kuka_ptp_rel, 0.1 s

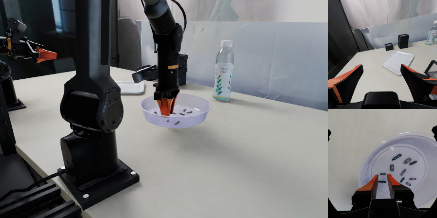R joints 22 103 -54 2 46 -98, 289 -212 37, 1 1 -100, 92 38 1, 28. L joints -2 0 -1 3 16 6, 170 294 177, 98 3 -21, -1 -98 -17, 100. Camera -194 -637 289, 69 63 -36, 67 -74 0

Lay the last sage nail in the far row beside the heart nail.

R: PTP_REL {A1 0.01, A2 0.02, A3 -0.06, A4 0.00, A5 0.04, A6 0.01}
R: GRIP(28.9)
